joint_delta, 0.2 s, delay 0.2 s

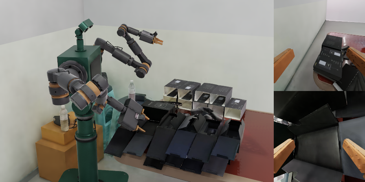R joints 4 39 117 138 -20 -59 -12, 406 -288 125, 69 32 -65, -22 -77 -60, 66. L joints -151 -95 120 -149 14 143 -17, 457 403 422, 94 -1 -35, -1 -100 -1, 72. Camera 525 -1775 855, -10 93 -34, 99 11 0

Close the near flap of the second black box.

R597503494484571609339506 L497498503502501502499499
